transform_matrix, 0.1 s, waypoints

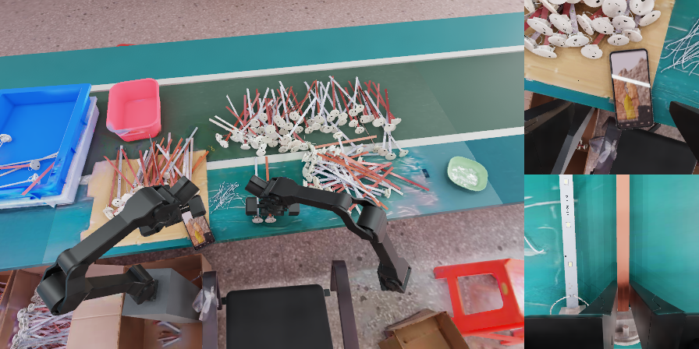R 254 -17 20, 16 10 -98, -1 -99 -11, 8. L 188 279 158, 28 9 -96, 35 -94 2, 85. Camera -140 21 976, 50 -1 -87, -4 -100 -1
right matrix: 0.987 -0.005 0.163 0.254 -0.023 -0.994 0.105 -0.017 0.162 -0.107 -0.981 0.020; gripper: 0.008
left matrix: 0.896 0.345 0.278 0.188 0.335 -0.938 0.085 0.279 0.291 0.017 -0.957 0.158; gripper: 0.085

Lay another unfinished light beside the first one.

right matrix: 0.986 -0.002 0.169 0.254 -0.019 -0.995 0.100 -0.017 0.168 -0.101 -0.980 0.020; gripper: 0.021
left matrix: 0.898 0.345 0.272 0.188 0.336 -0.938 0.082 0.279 0.284 0.017 -0.959 0.157; gripper: 0.086
